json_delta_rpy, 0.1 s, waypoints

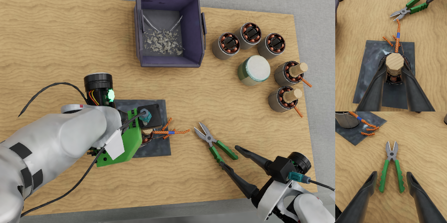R 204 -153 48, 69 54 -47, 62 -79 0, 40. L 258 16 73, 5 -80 -60, -100 -7 0, 18. Camera 161 202 712, 18 -33 -93, -10 -94 32

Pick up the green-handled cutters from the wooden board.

{"right": {"position": {"x": -3.8, "y": -3.1, "z": -18.5}, "rotation": {"roll": 0.1, "pitch": 0.0, "yaw": 0.1}, "grip": 1.00}, "left": {"position": {"x": -0.6, "y": 2.4, "z": -3.7}, "rotation": {"roll": 1.3, "pitch": 0.3, "yaw": 0.6}, "grip": 0.13}}
